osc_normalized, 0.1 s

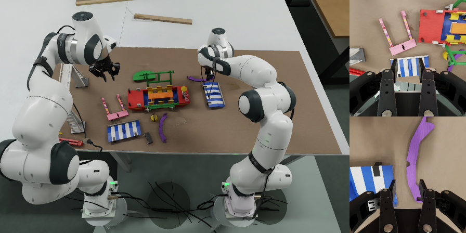R 660 -231 53, -3 1 -100, 99 11 -3, 45. L 440 300 301, 0 0 -100, 15 -99 0, 36. Camera -189 -7 1126, 46 -1 -89, 0 -100 2

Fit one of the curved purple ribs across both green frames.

[0.002, 0.002, -0.012, -0.001, 0.001, 0.007, -0.01, 0.000, 0.000, 0.000, 0.000, 0.000, 0.000, 0.19]
